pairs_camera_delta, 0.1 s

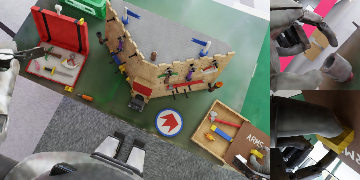R 525 280 894, 0 24 97, 58 -79 20, 30, tips 97 96 121, 80 156 119, 44 105 59, 26 112 67, 5 111 69. L -558 -169 982, -32 34 88, 34 91 -23, 46, tips 47 -93 137, 37 -171 131, 12 -108 69, -7 -113 76, -29 -111 74. Camera 974, 0 -24 -97

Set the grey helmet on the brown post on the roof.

R: position x=-1 y=-6 z=-19 rotation rx=+0.5 ry=+0.0 rz=-0.3 grip=+5 thumb thumb_x=+0 thumb_y=+1 thumb_z=+0 | L: position x=+1 y=-1 z=+0 rotation rx=+0.0 ry=+0.2 rz=-0.5 grip=+4 thumb thumb_x=+0 thumb_y=-1 thumb_z=+0 index index_x=+0 index_y=+1 index_z=+0
